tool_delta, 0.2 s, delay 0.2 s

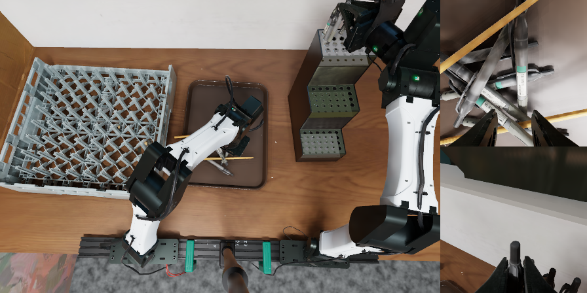R 265 450 475, -45 15 88, 89 -1 46, 10. L 20 835 300, -5 99 11, 86 10 -51, 25. Camera 906, -1 94 34, 100 1 0

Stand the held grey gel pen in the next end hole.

R492500499500501502490 L504504518502498495499
